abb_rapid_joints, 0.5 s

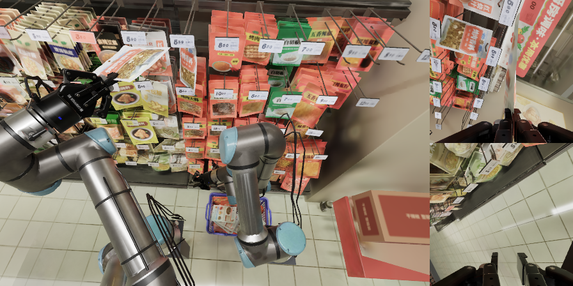R joints 107 -44 140 -203 -47 -130, 305 161 790, 0 71 -70, -45 -63 -64, 28. L joints 126 -123 109 -166 -163 -292, 253 295 1596, 80 -60 0, 22 30 93, 4. Camera -129 43 1941, 53 1 -85, 5 -100 2
T_ROB_R: MoveAbsJ [106.9,-44.2,140.4,-202.9,-47.1,-129.9], vmax, fine, tool0;
T_ROB_R: g_MoveTo 28.0;
T_ROB_L: MoveAbsJ [126.3,-123.3,108.8,-165.6,-163.1,-291.9], vmax, fine, tool0;
T_ROB_L: g_MoveTo 4.0;

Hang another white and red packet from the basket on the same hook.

T_ROB_R: MoveAbsJ [112.0,-23.6,129.8,-204.1,-75.0,-137.6], vmax, fine, tool0;
T_ROB_L: g_MoveTo 0.1;
